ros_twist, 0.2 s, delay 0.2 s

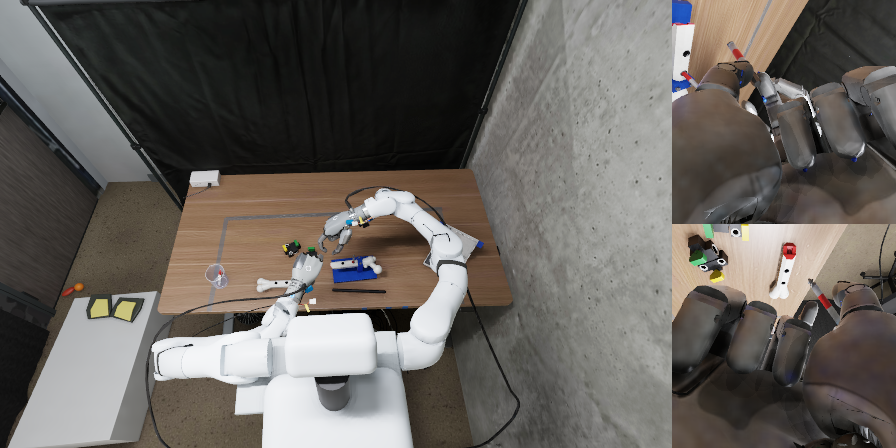R 441 7 223, -44 18 -88, -44 -90 4, 21, tips -60 -148 231, -56 -175 231, -30 -144 134, -9 -147 131, 10 -154 123. L 393 59 227, 62 5 -79, 77 -24 59, 5, tips -55 160 218, -55 175 221, -30 153 127, -9 155 123, 10 161 115. Camera -190 -2 1392, 54 -2 -84, -5 -100 -1

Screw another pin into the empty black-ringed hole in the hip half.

right_twist: {linear: {x: -0.016, y: -0.082, z: -0.011}, angular: {x: -0.04, y: -0.13, z: 0.00}}
right_gripper: {position: 0.024}
right_thumb: {thumb_x: 0.000, thumb_y: 0.000, thumb_z: 0.000}
right_index: {index_x: 0.000, index_y: 0.000, index_z: 0.000}
right_middle: {middle_x: 0.000, middle_y: 0.000, middle_z: 0.000}
right_ring: {ring_x: 0.000, ring_y: 0.000, ring_z: 0.000}
right_little: {little_x: 0.000, little_y: 0.000, little_z: 0.000}
left_twist: {linear: {x: 0.030, y: -0.043, z: -0.002}, angular: {x: 0.04, y: 0.18, z: 0.01}}
left_gripper: {position: 0.000}
left_thumb: {thumb_x: 0.000, thumb_y: 0.000, thumb_z: 0.000}
left_index: {index_x: 0.000, index_y: 0.000, index_z: 0.000}
left_middle: {middle_x: 0.000, middle_y: 0.000, middle_z: 0.000}
left_ring: {ring_x: 0.000, ring_y: 0.000, ring_z: 0.000}
left_little: {little_x: 0.000, little_y: 0.000, little_z: 0.000}
